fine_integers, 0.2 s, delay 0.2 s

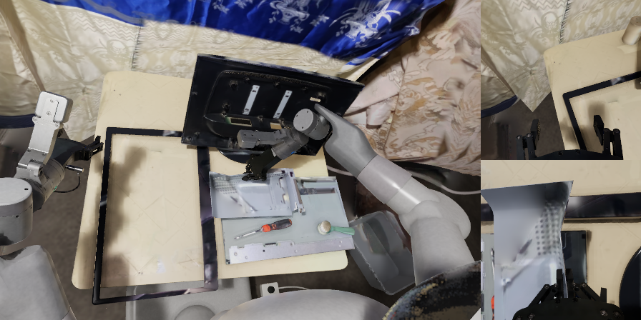R 420 -111 92, -23 45 -86, 97 5 -24, 4. L 466 323 236, 79 -20 -58, -25 -97 -2, 70. Camera 140 197 871, 37 -33 -87, -13 -94 31
41993,-11084,9234,-18672,-18480,-2157,413,46572,32340,23586,26819,-3616,13883,7040

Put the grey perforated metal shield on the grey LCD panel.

42338,-15796,9384,-18236,-18576,-2189,0,46572,32340,23586,26819,-3616,13883,7040
